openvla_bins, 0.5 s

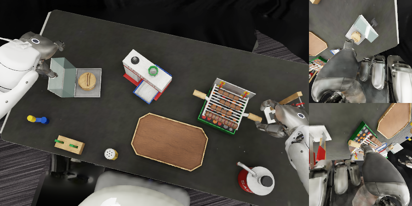R 363 47 852, -31 11 95, -43 87 -24, 41, tips -45 -76 201, -41 -125 201, -17 -80 100, 3 -81 93, 21 -87 83. L -329 -134 820, -16 22 96, 11 -96 24, 79, tips -47 59 201, -46 153 200, -12 80 100, 7 81 93, 26 87 83. Camera 972, 0 -26 -96

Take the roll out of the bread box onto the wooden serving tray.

128 128 128 128 128 128 119 128 128 128 128 128 128 128 128 128 128 128 128 128 128 128 133 134 154 126 114 131 225 128 128 128 128 129 128 128 128 128 128 128 128 128 128 128
